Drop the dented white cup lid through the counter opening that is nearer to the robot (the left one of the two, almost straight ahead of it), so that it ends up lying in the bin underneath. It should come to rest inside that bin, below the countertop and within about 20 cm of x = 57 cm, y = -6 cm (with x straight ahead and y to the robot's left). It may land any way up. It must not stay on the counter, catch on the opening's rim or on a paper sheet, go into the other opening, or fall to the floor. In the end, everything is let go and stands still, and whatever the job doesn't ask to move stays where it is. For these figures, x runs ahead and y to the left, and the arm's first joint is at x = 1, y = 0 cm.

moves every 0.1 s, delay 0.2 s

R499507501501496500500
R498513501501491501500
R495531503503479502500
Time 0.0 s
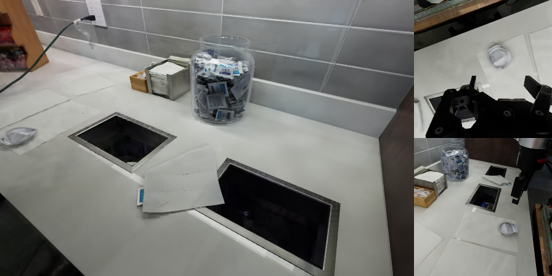C538 R364555373504599487435512575088e335450270

R494547504504470503500
R493560503505462504500
R494566501506459505500
R496562500505461505500
R497556500505464505500
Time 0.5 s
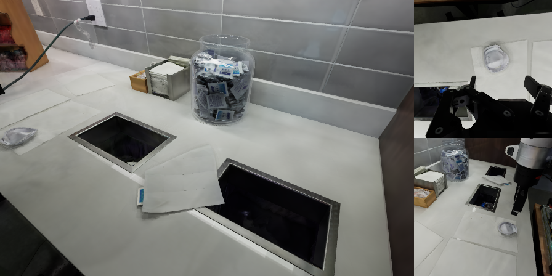C538 R362568375504600493415507553088e338449274

R498541500504473504500
R499529501503480503500
R500515501502488502500
R500506502502493501500
R500501501501496501500
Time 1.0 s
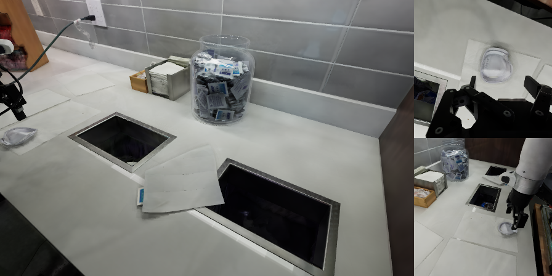C538 R361586375501600499402501519088e345448283

R500499501501497501500
hold
hold
hold
hold
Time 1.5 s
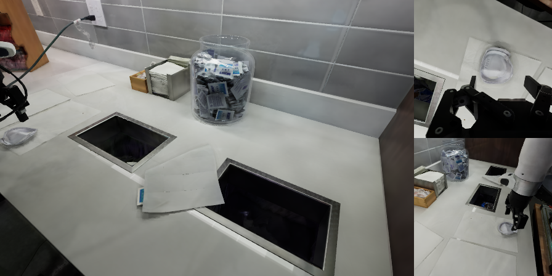C538 R361587375500600499401500514088e346448285

hold
hold
hold
hold
hold
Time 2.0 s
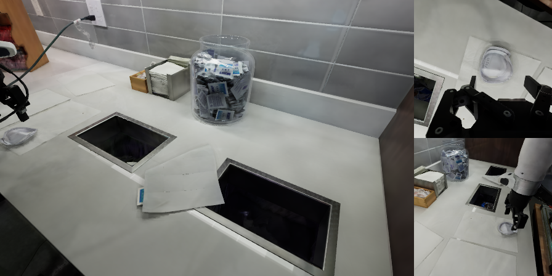C538 R361587375500600499401500513088e346448285

R500506500
R500513500
R500520500
R500525500
R500527500
R500527500
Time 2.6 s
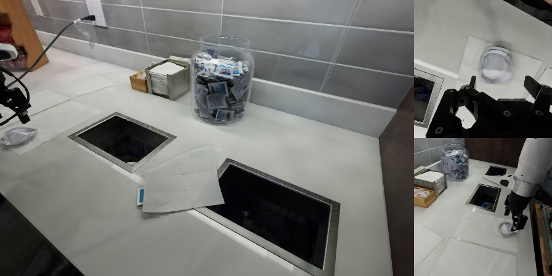C538 R361589375499600501401499514088e347448286

R500525501
R501523501
R502521501
R502521501
R503516501
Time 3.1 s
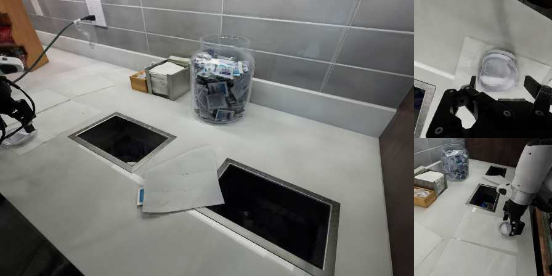C538 R360597375498600501401498513088e350449294

R502511501
R502506501
R502503502
R502502502
R501502502
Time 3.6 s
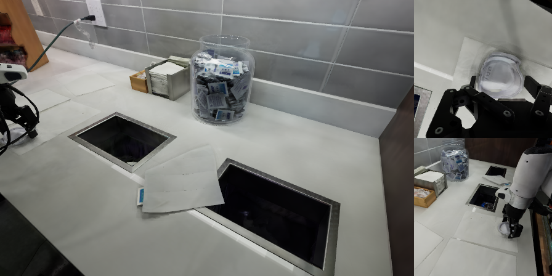C538 R360601375499600500401498512088e352449299

R500502502
R499501502
R500500502
R500500502
hold
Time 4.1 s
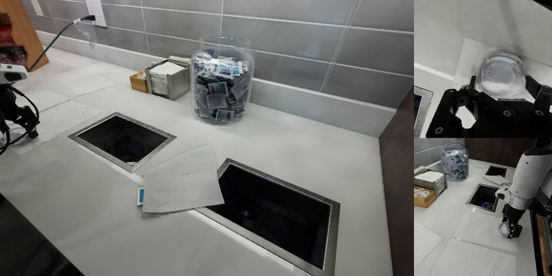C538 R361602375500600500401500514088e352449300

hold
hold
hold
hold
R500500499500500500460
R500500499500500500460
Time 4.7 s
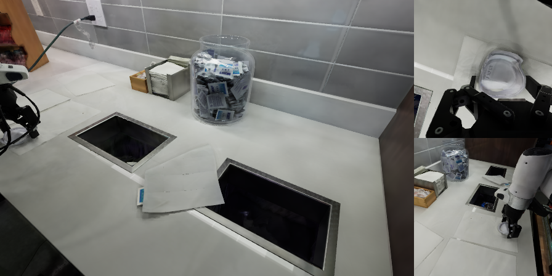C538 R361602375500600500401500514088e352450300

R500500499500500500460
R500500499500500500460
R500500499500500500460
R500500499500500500460
R500500499500500500460
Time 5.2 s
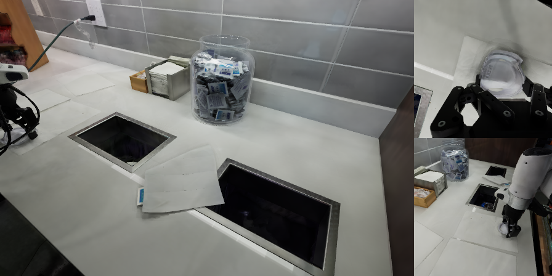C538 R361602375500600500401500514073e352450300

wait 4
R500491499
R501483499
R514465498
R527449497
R550448496
R566454494
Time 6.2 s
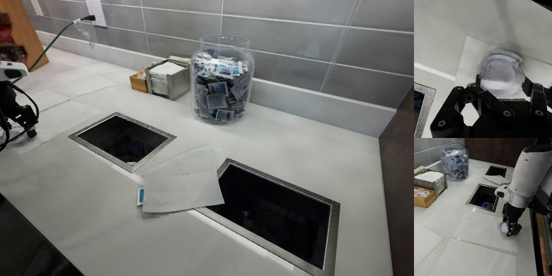C538 R362599375500600499401500514072e351449297

R576469492
R580481491
R581491492
R581497494
R581503496499497501490
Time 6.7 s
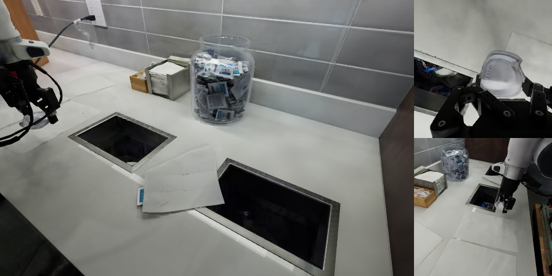C538 R391585372501600501401501516072e351448288

R582508498498497501490
R583512498498497501490
R584516499498497502490
R584521499498497502490
R584525500498497501490
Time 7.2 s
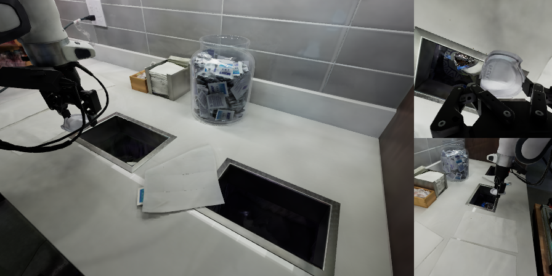C538 R418585370501600501401501516072e360449294

R574529501499497502490
R565532503
R546529506
R532525508
R519516509
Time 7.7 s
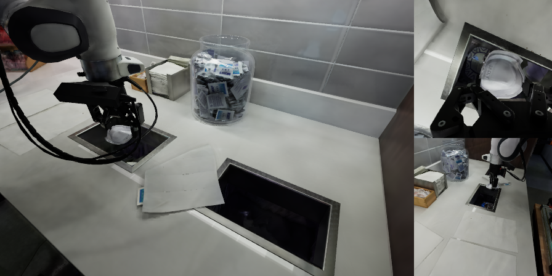C538 R445593367500600499401501515072e374455306

R511508508
R507503507
R506500505
R505500505
R504500504
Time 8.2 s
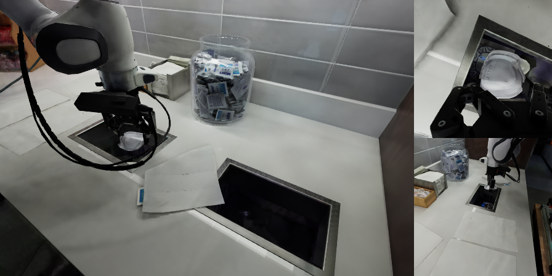C538 R450599368500600498401500515072e380458311

R504501503
R503502502
R502502501
hold
hold
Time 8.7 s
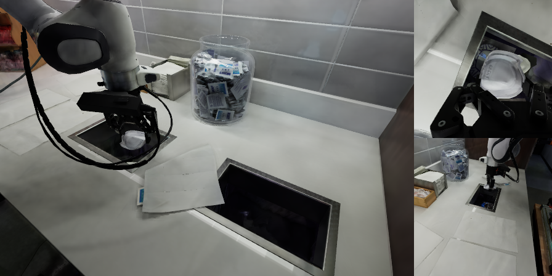C538 R451599368499600500401499513072e381459311

hold
hold
hold
R499499500500501499516
R499499500500501499516
R499499500500501500516
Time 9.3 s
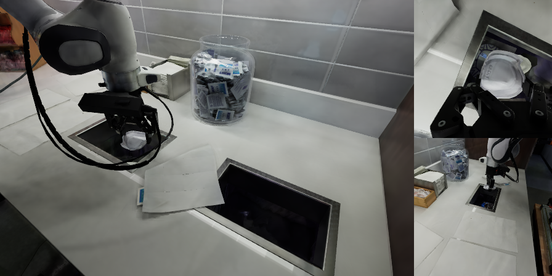C538 R451599369499600500401499513072e381459312

R498500499500501500510
R498500499
R498500499
R498500499
R498500499
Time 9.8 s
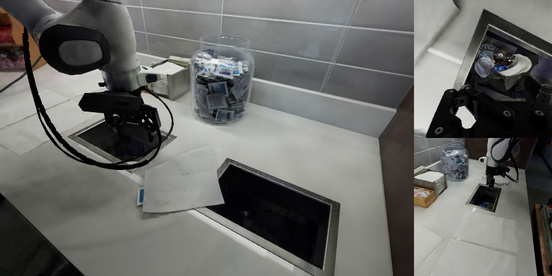C538 R451599369500600500401500513088e381459312

R498500499
R498500499
hold
R499489499
R499479500
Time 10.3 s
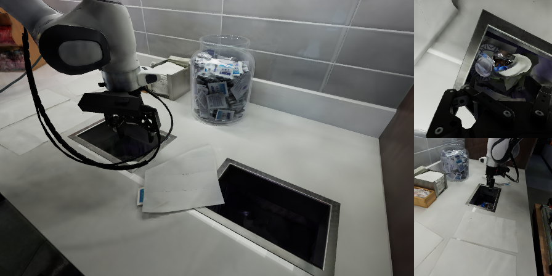C538 R451599369500600500401500514088e380459311

R499460499
R498445498
R498446497
R499453496
R500471495
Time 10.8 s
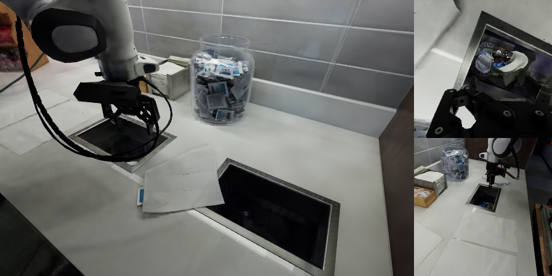C538 R451590370500600502401500515088e377456308

R501485495497499500500
R501495495496499500500
R501498495496499500500
R502498496497499500500
R502498496497499500500
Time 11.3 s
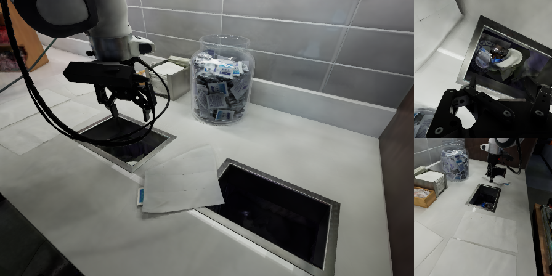C538 R451581370500600503401500515088e373453303

R502498497
R502497498
R502497500
R502498501
hold
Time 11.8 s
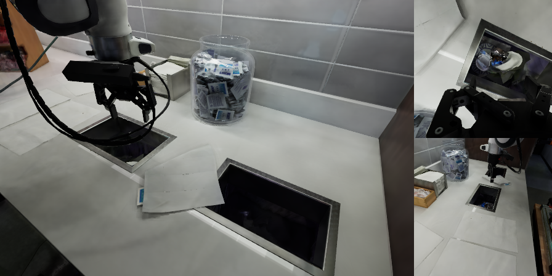C538 R451581368500600500401500514088e373453303

hold
hold
hold
hold
hold
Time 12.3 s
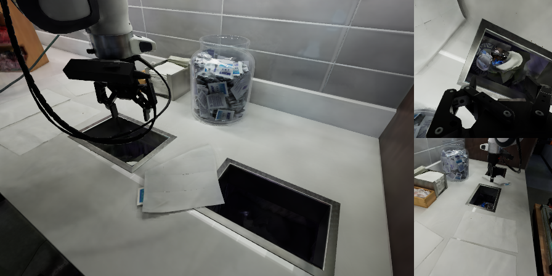C538 R451581369500600500401500514088e373453303

hold
hold
hold
hold
hold
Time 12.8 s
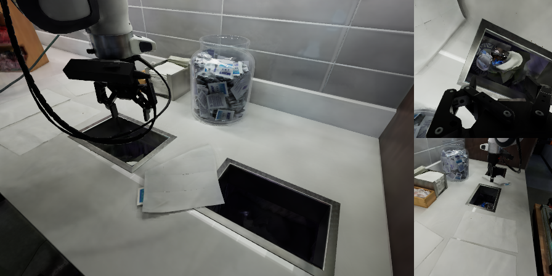C538 R451581369500600500401500514088e373453303

hold
hold
hold
hold
hold
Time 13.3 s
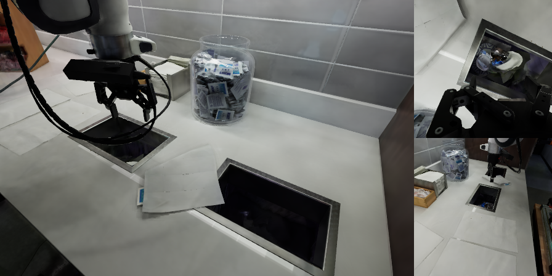C538 R451581369500600500401500514088e373453303

done
